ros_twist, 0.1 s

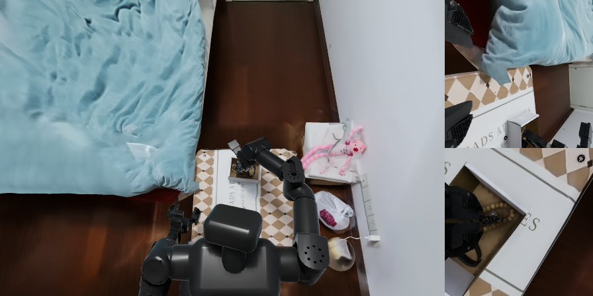R 491 -55 59, 11 4 -99, 53 -85 2, 4. L 265 225 147, 81 -12 -58, -15 -99 0, 82. Camera 5 27 1445, 41 2 -91, 2 -100 -1

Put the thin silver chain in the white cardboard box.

right_twist: {linear: {x: 0.006, y: 0.001, z: -0.027}, angular: {x: 0.00, y: 0.00, z: 0.00}}
right_gripper: {position: 0.000}
left_twist: {linear: {x: 0.000, y: 0.000, z: 0.000}, angular: {x: 0.00, y: 0.00, z: 0.00}}
left_gripper: {position: 0.082}
